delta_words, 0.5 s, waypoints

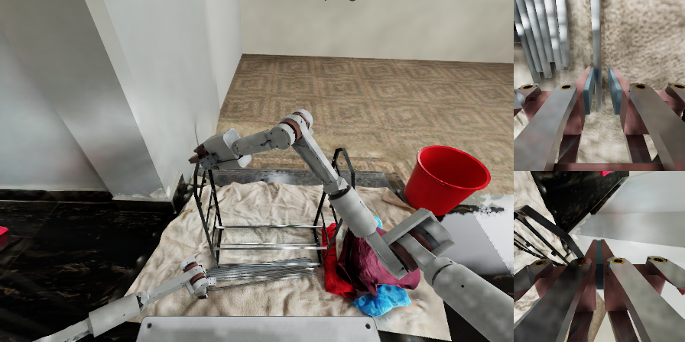R -173 455 500, -69 57 44, -49 -82 30, 0. L -206 1028 350, 0 100 10, 13 10 -99, 17. Base. Camera 1051, 0 71 71, 100 0 0

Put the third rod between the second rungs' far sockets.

R right 0 tipaway 0 L right 0 B503476500
